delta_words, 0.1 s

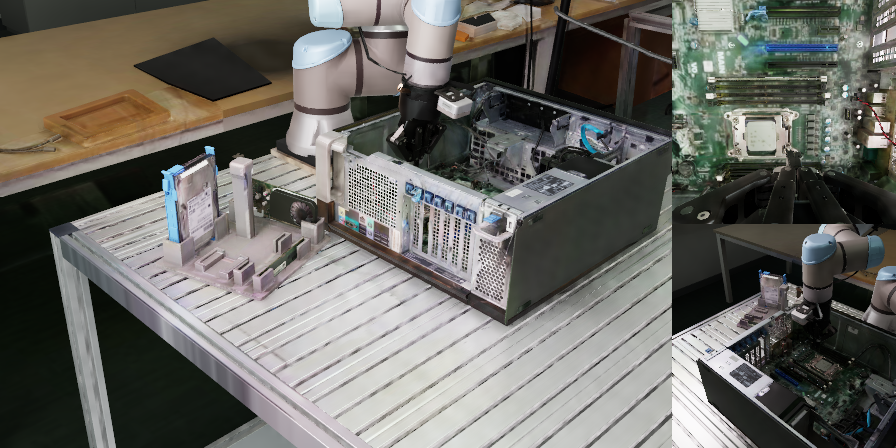R 132 596 1310, -8 99 8, -74 -1 -68, 1. Camera 694, 0 47 88, 100 0 0

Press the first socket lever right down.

R left 14 up 21 near 4 tipaway 0 close 1
